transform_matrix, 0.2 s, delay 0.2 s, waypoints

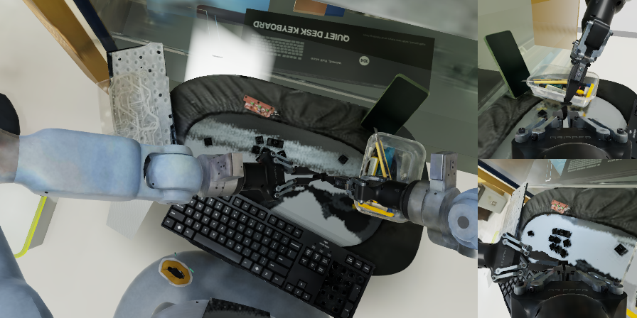R 361 -118 99, 14 72 -68, 37 -68 -64, 4. L 361 -92 85, 27 -84 -47, -95 -31 0, 9. Camera 179 16 1095, 18 4 -98, 24 -97 0
right matrix: 0.920 0.367 0.135 0.361 0.164 -0.676 0.718 -0.118 0.355 -0.639 -0.682 0.099; gripper: 0.004
left matrix: 0.150 -0.951 0.270 0.361 -0.450 -0.309 -0.838 -0.092 0.880 0.004 -0.475 0.085; gripper: 0.009

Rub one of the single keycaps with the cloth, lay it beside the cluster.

right matrix: 0.920 0.368 0.135 0.361 0.165 -0.676 0.718 -0.118 0.355 -0.639 -0.682 0.098; gripper: 0.000
left matrix: 0.149 -0.953 0.264 0.362 -0.446 -0.303 -0.842 -0.095 0.882 0.007 -0.471 0.086; gripper: 0.000
